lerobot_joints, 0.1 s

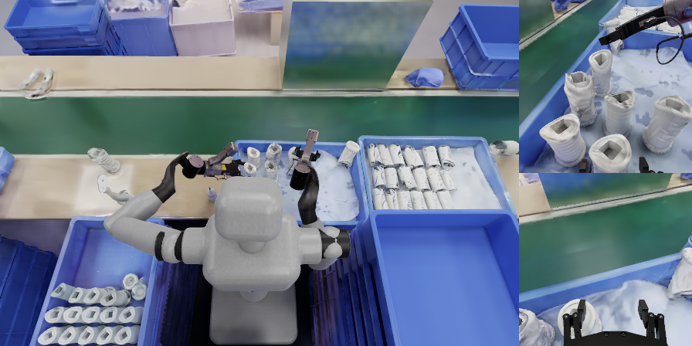R joints 2 5 -12 -128 46 60 -66, 466 -247 184, 80 -29 -53, -34 -94 1, 69. L joints -34 53 50 -110 -42 33 -31, 397 30 132, 24 -78 -57, -95 -30 1, 70. Camera -199 -11 1237, 47 -2 -88, -2 -100 1
{"right_j1.pos": 2.2, "right_j2.pos": 5.4, "right_j3.pos": -12.2, "right_j4.pos": -128.1, "right_j5.pos": 45.5, "right_j6.pos": 60.1, "right_j7.pos": -66.3, "right_grip.pos": 98, "left_j1.pos": -34.1, "left_j2.pos": 53.2, "left_j3.pos": 50.4, "left_j4.pos": -110.4, "left_j5.pos": -42.3, "left_j6.pos": 33.2, "left_j7.pos": -31.4, "left_grip.pos": 99}

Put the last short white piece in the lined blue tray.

{"right_j1.pos": 2.2, "right_j2.pos": 5.4, "right_j3.pos": -12.2, "right_j4.pos": -128.1, "right_j5.pos": 45.5, "right_j6.pos": 60.1, "right_j7.pos": -66.3, "right_grip.pos": 100, "left_j1.pos": -34.1, "left_j2.pos": 57.9, "left_j3.pos": 47.7, "left_j4.pos": -112.7, "left_j5.pos": -44.8, "left_j6.pos": 33.0, "left_j7.pos": -33.1, "left_grip.pos": 100}
